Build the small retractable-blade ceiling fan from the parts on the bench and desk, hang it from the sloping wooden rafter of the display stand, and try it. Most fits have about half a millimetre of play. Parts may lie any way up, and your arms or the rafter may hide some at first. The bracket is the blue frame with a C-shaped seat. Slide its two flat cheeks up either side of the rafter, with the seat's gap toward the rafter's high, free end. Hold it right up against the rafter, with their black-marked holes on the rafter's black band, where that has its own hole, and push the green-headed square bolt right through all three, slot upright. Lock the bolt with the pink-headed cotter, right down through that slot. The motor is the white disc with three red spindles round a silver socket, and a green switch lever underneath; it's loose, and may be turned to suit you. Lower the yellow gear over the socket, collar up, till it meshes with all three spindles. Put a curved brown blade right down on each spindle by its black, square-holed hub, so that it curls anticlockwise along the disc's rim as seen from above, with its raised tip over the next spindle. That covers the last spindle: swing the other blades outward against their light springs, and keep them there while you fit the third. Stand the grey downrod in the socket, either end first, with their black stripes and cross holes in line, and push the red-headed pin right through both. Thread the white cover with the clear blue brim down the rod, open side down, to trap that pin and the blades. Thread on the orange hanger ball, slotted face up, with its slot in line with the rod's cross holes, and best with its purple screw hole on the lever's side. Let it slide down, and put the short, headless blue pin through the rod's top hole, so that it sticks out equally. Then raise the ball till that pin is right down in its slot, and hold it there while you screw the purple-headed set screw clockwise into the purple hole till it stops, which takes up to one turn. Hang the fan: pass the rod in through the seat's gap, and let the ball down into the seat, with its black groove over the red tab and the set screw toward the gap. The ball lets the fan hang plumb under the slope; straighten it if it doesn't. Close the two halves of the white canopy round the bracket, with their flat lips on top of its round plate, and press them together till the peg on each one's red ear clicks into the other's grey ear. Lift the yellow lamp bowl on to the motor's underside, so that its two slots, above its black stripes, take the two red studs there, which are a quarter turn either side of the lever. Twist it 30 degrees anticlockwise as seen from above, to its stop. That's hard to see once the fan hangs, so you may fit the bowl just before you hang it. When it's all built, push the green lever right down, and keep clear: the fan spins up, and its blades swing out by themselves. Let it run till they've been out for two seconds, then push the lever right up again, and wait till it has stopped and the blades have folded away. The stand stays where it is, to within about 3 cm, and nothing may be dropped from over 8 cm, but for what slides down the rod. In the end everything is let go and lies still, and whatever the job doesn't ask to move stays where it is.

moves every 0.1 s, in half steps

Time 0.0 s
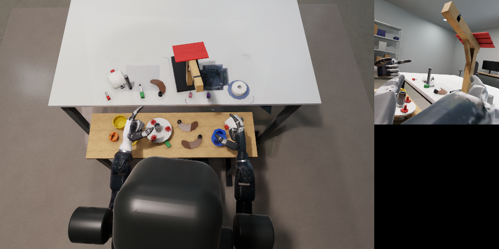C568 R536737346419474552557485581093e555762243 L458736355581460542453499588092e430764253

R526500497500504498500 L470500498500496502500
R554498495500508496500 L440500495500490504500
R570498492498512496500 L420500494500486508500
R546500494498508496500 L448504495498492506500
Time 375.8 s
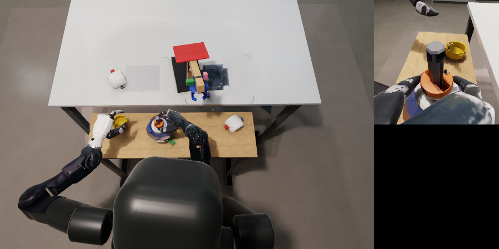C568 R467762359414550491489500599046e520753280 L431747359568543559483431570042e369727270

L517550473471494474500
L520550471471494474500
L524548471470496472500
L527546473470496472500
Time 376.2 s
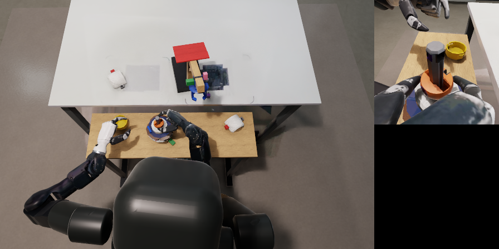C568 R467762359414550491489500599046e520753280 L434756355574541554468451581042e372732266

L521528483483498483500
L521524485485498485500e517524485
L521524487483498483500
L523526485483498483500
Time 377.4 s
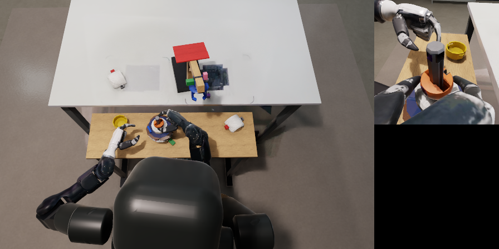C568 R467762359414550491489500599046e520753280 L441765351581533549456480587042e378739263

L508504498e498498506
L504502498e496496506
L504502498
L502496502
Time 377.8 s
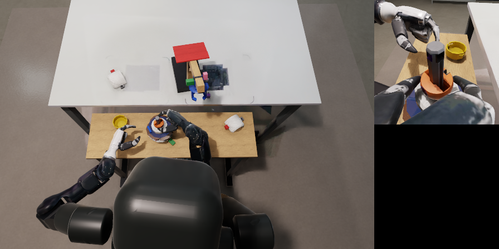C568 R467762359414550491489500599046e520753280 L442766350581533548455481587042e378740263

L504496502
L504498502
L502498500
hold
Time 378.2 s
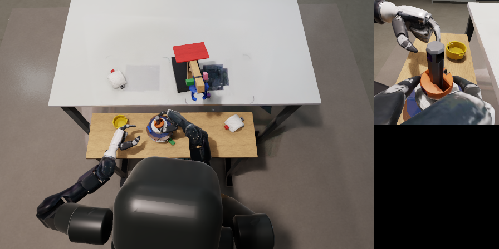C568 R467762359414550491489500599046e520753280 L442766351581532548456481587042e378740263

hold
L516510501491498488500
L526518505483498481500
L528518505485498483500
L524510509491498488500
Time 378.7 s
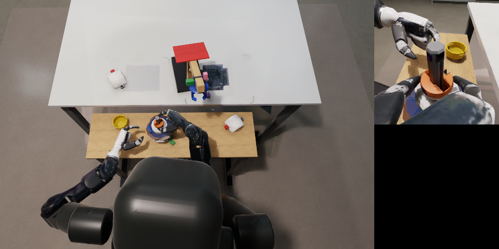C568 R467762359414550491489500599046e520753280 L446769351584528547453493588042e381742264

L521508511496498492500
L519506511
L517506509498498496500e505500522
L516506507496500496500e503498524
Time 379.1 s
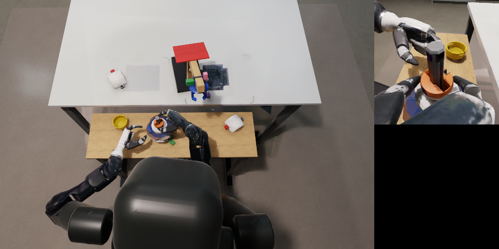C568 R467762359414550491489500599046e520753280 L449770352584527547452497588042e383744266

L517502509
L513500511498500498500
L510502507
L506502504
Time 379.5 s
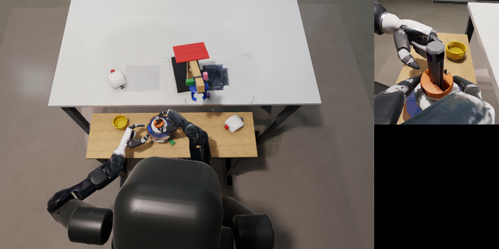C568 R467762359414550491489500599046e520753280 L451770354585526547452498588042e384744268

hold
hold
hold
hold
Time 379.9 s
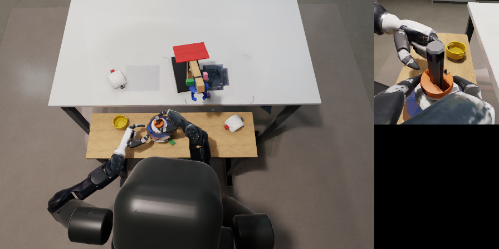C568 R467762359414550491489500599046e520753280 L451770354585526547452498588042e384744269

hold
hold
L504502504500498498500
L510502505
L510500503
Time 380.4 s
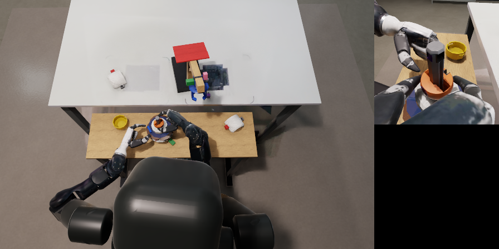C568 R467762359414550491489500599046e520753280 L452771354585526547452499588043e385745269

L508500506
L508502508e503496518
L508502508e501494520
L506498508502500502500
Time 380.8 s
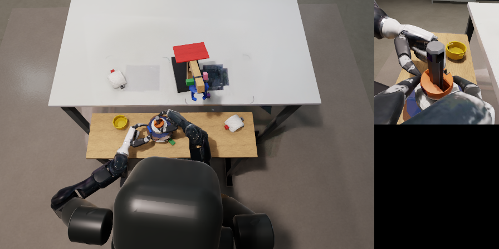C568 R467762359414550491489500599046e520753280 L454772355584526547451499587043e386745271

L504496508
L506500506
L504502502
Le499494510
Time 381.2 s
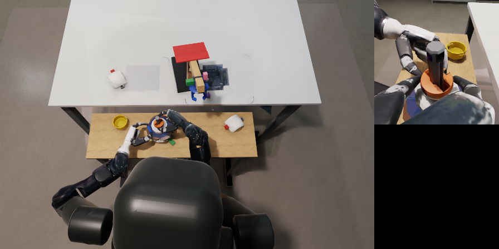C568 R467762359414550491489500599046e520753280 L455772356584526548451499587043e387745272

Le496494508
hold
L498496502
hold
hold
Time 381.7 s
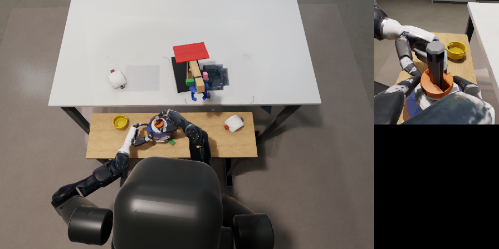C568 R467762359414550491489500599046e520753280 L455772356584526548451499587043e387744273

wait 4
L496498498
L494498496
L496500496
hold
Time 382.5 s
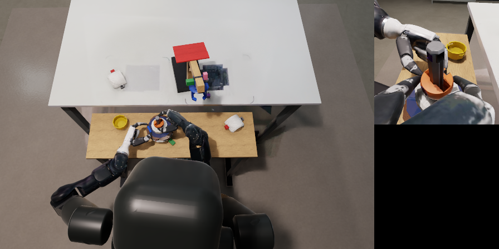C568 R467762359414550491489500599046e520753280 L454772356584526548451498587043e386744273

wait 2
L500500498500500500495
L500500500500500500495
L500500500498500500495
L500500500500500500495
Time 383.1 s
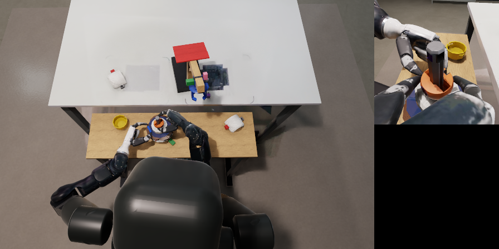C568 R467762359414550491489500599046e520753280 L454772356584526548451498587042e386744273

L500500500500500500495
L500502500500498500495
L500500500500500500495
L500502498500500500495
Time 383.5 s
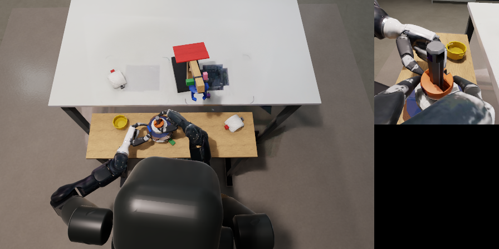C568 R467762359414550491489500599046e520753280 L454772356584526548451498587035e386744273

L500500500500500500495
L500500500500500500495
L500500500500500500495
L500500500500500500495
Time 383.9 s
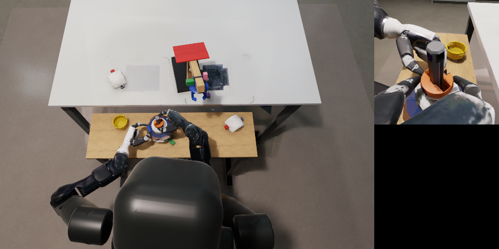C568 R467762359414550491489500599046e520753280 L454772356584526548451498587034e386744273

L500500500500500500507
L500500500
hold
hold
L500494500
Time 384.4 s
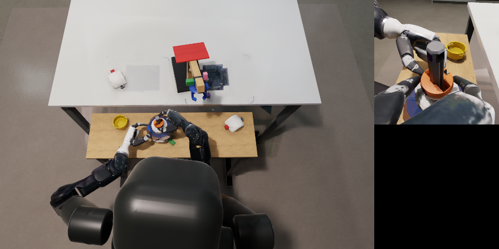C568 R467762359414550491489500599046e520753280 L454772356584526548451498587034e386744273

L500488500
L502490500
L498494502
L496496502
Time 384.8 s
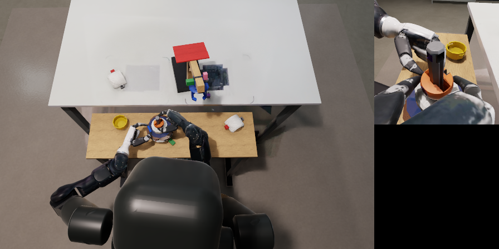C568 R467762359414550491489500599046e520753280 L454771356584526548451498587034e385743273

L498496502
L498498502
L498498502
hold
L488500495
L477500487
L467502482
L465502480
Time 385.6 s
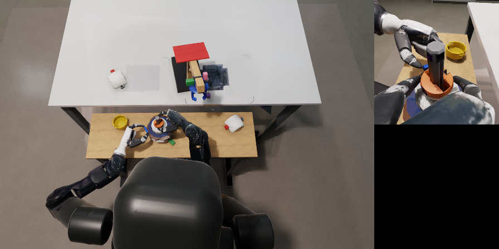C568 R467762359414550491489500599046e520753280 L450770354583526549450497587034e382742271

L473504485497506510500
L485504489493510520500e469462522
L490504495493510524500e470456534
L492494502497512524500
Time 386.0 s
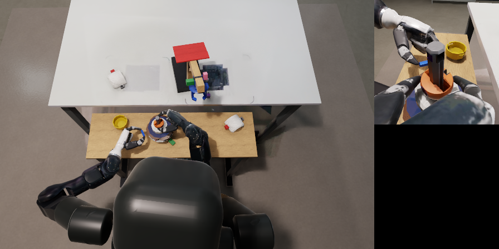C568 R467762359414550491489500599046e520753280 L446772351582539543455496589034e377736273

L492494504497512526500
L494498502495512526500
L496502500495514524500e482454547
L496502500495514524500e485450553
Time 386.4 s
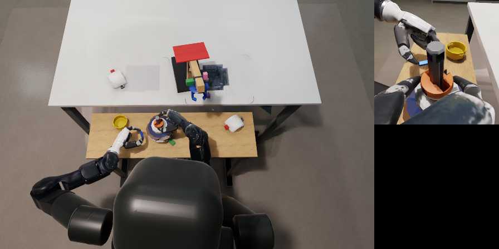C568 R467762359414550491489500599046e520753280 L445775350577554534463495593034e374729280

L492498506497512526500
L493494510499512526500
L494496508499514526500
L495492514499514526500
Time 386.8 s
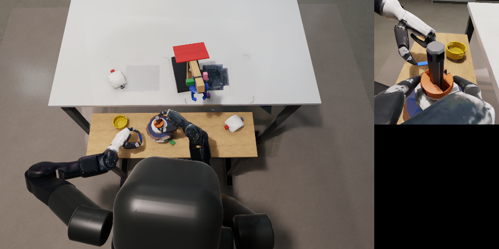C568 R467762359414550491489500599046e520753280 L443777348569568526470494595034e374718292

L497492516499514526500e521420589
L497490518501514526500
L501488518501514526500
L503492516501514524500e544434576
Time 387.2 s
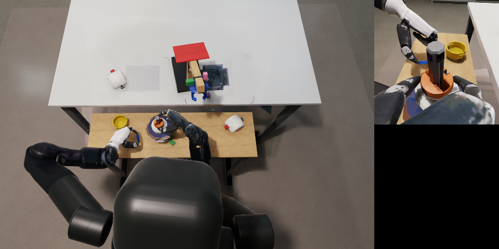C568 R467762359414550491489500599046e520753280 L440780348556581518478494597034e378705305

L507496514499516524500
L509496516499516524500
L507500514499514524500
L507504510497516524500
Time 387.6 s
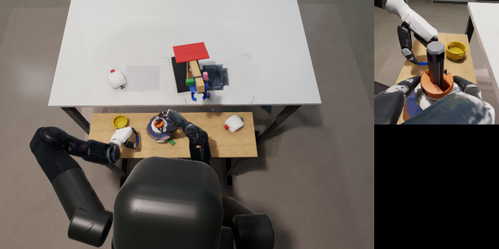C568 R467762359414550491489500599046e520753280 L440782348544589510487495599034e387697317

L509504512497516524500
L507506512499514526500e581460556
L511506513499514524500e581466552
L519506513499516520500
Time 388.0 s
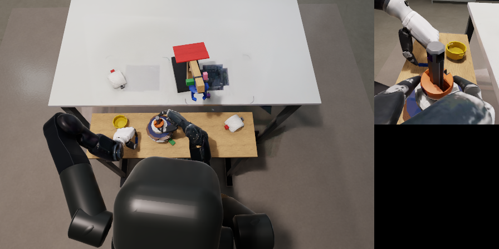C568 R467762359414550491489500599046e520753280 L439785348529596504494497600034e399691325

L517510511501510510500
L508518504500506504500e535506514
L502518498e525504511
L502516500
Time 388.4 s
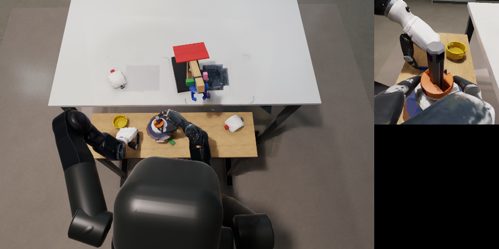C568 R467762359414550491489500599046e520753280 L440788348526597503498498600034e405692328

L506512506
L504514504
L504518500
L504514500
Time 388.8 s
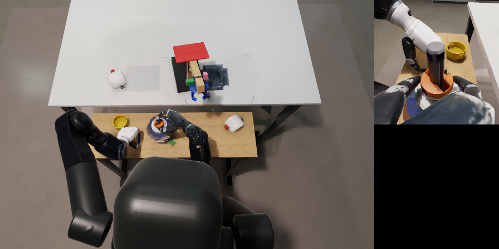C568 R467762359414550491489500599046e520753280 L441790349525597504498497600034e406693328

L504514498
L504514500
L502510498
L502506498
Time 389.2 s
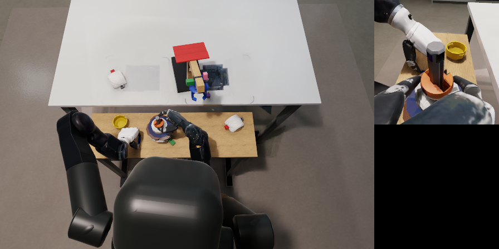C568 R467762359414550491489500599046e520753280 L441791349525597504498497600034e406695328

hold
hold
hold
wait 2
L502502500500500500521
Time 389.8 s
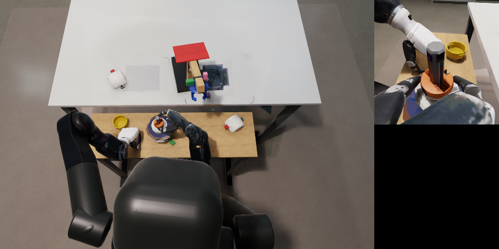C568 R467762359414550491489500599046e520753280 L441791349526597504498496600035e406695328

L502500500500500500521
L500500500500500500510
hold
hold
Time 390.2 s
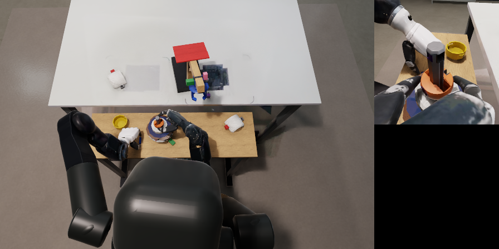C568 R467762359414550491489500599046e520753280 L442792349526597504498497600042e406695328

hold
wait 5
L500480500
L500458500
L500450502502502492500
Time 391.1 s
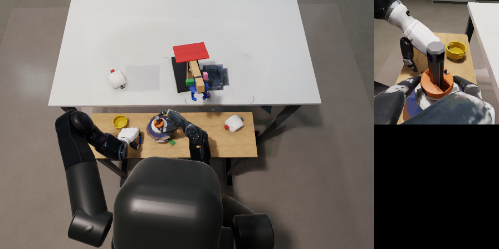C568 R467762359414550491489500599046e520753280 L442788348527596503499497600043e405692328

L498450506507506486500
L494464502513512479500
L490476497515516475500
L486486495517516479500e426522458
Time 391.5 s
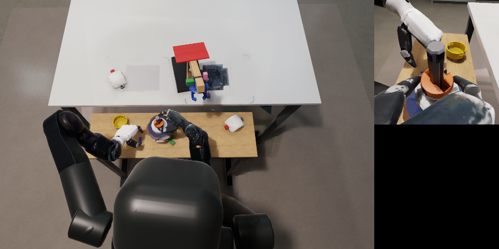C568 R467762359414550491489500599046e520753280 L445780349543590508511487599043e398689325

L479496491519516485500e425532452
L475500489520516491496
L479504487520520495500
L488500493524524499500e464524470
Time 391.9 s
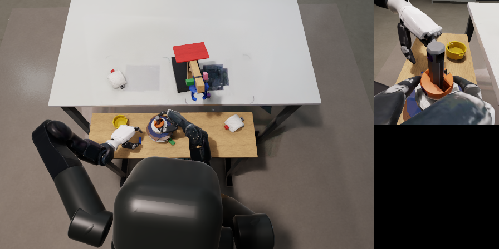C568 R467762359414550491489500599046e520753280 L444777347552584514526469592043e389694319

L490502493524524503500e464526468
L484506493522520507500
L484506493522520509500
L492502496525522511494e481514479
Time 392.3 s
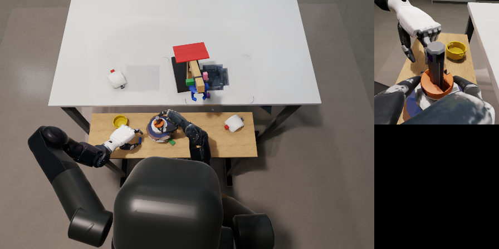C568 R467762359414550491489500599046e520753280 L444776346552583519543455579042e385697315

L492504496525522513494e477516477
L488506497523518515495
L488506497523520517500
L494502496525522517500e487506487
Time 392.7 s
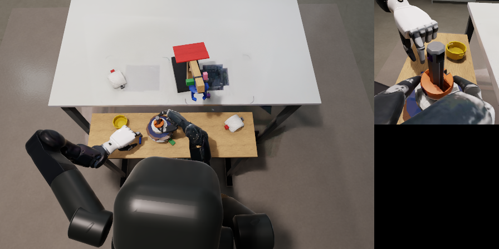C568 R467762359414550491489500599046e520753280 L444777344548584525559448562037e382698313

L496502498527522519500e483508483
L492502502525516519500
L490508499523516521500
L494506496525518521494e453532440
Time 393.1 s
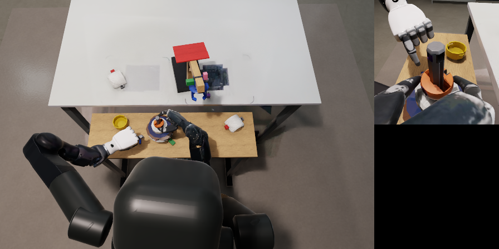C568 R467762359414550491489500599046e520753280 L446776344542584534575447539035e380700309

L488504501525512519494e450540431
L476514493523506519495
L481518487521508521500
L489514491523508521500
